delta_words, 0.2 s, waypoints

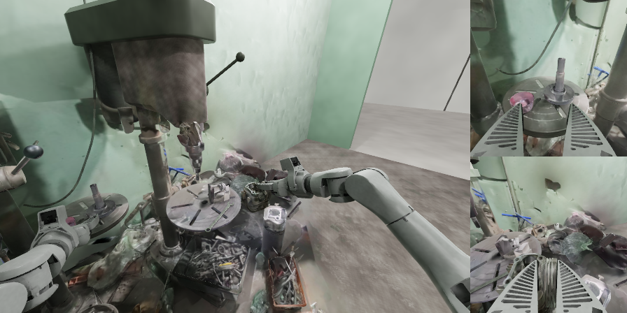R 123 439 671, -47 50 73, 86 6 51, 34. L -523 481 493, -44 38 81, 88 -1 48, 87. Base. Camera 546, 1 42 91, 100 -1 0

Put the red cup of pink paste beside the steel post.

R right 0 close 34 L right 12 up 2 near 1 cw 2 open 1 B500500500
